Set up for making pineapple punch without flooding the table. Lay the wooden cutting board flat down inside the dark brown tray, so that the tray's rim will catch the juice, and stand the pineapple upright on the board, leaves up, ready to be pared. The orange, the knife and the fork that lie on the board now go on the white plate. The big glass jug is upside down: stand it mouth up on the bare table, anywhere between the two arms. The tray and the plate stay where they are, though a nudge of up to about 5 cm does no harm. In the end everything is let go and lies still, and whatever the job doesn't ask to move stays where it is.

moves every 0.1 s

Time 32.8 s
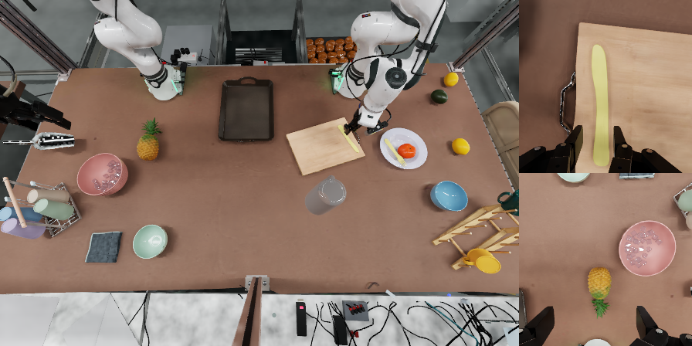C571 R353622327500599511400500497089e361568437 L606719379500600503409501459037e620566453

L498496504497497499500
L498497504497497499500
L499497503497498500500
L500498502
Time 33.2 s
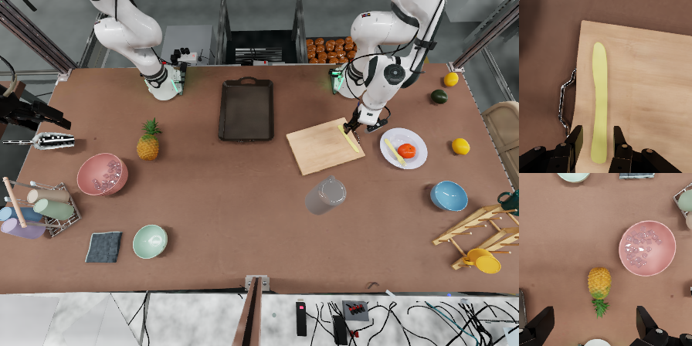C571 R353622327500599511400500497089e361568437 L606718379500600500410500457037e620566456

hold
hold
hold
L500502498
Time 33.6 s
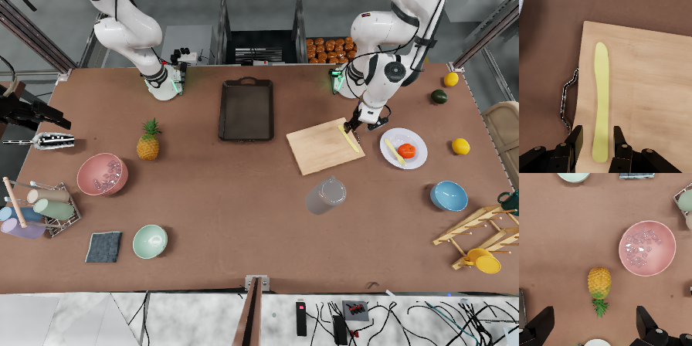C571 R353622327500599511400500497089e361568437 L606718380500600499410499457037e620566457

L499502499
L499502499
L499502499
L500502499
L500502499
L500502499
L500502499
L499502499
L499502499
L499501498
L500500498
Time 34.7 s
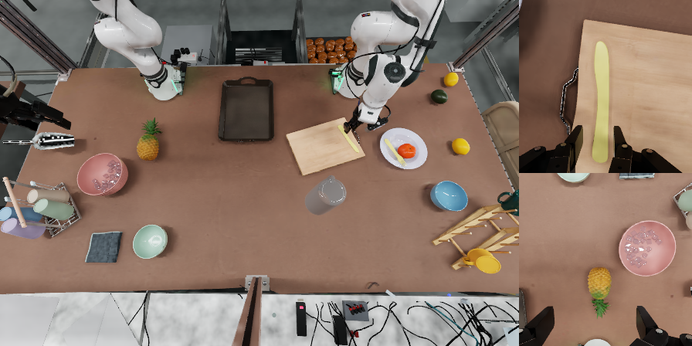C571 R353622327500599511400500497089e361568437 L606718380500600500410500457037e620565457

L500500498
L500499498
hold
hold
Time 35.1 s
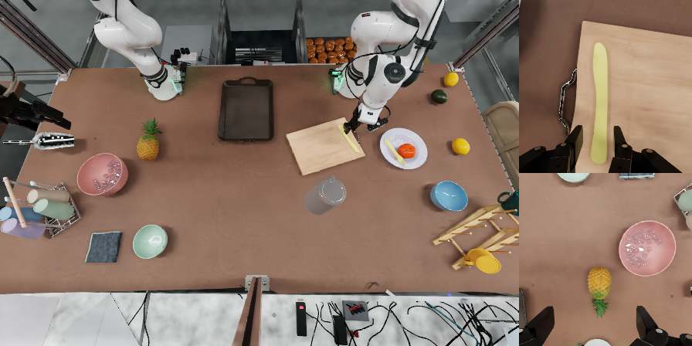C571 R353622327500599511400500497089e361568437 L606718379499600500410499457037e620565456

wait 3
L501508501
L501516500
L500524500
L501529500
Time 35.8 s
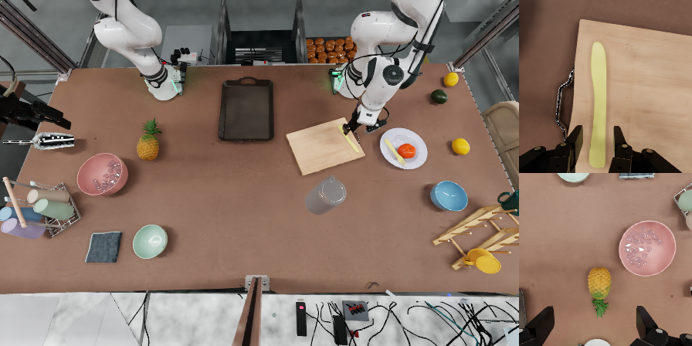C571 R353622327500599511400500497089e361568437 L605721379499600499410499457037e620566451

L501527501
L502522500
L502515499
L502509497
